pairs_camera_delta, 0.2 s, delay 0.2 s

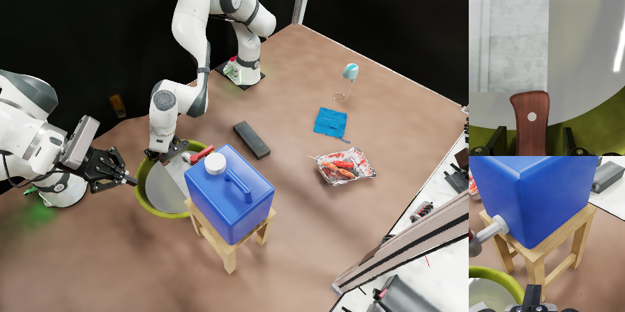R -262 65 680, 72 45 54, -9 82 -56, 1. L -303 2 1093, -27 50 83, -70 49 -52, 53. Camera 1004, 0 -57 -82

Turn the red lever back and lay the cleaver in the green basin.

R: rotation rx=+0.0 ry=+0.0 rz=-0.1 grip=-1 | L: position x=-15 y=-95 z=-28 rotation rx=+0.0 ry=+0.4 rz=+0.0 grip=-1
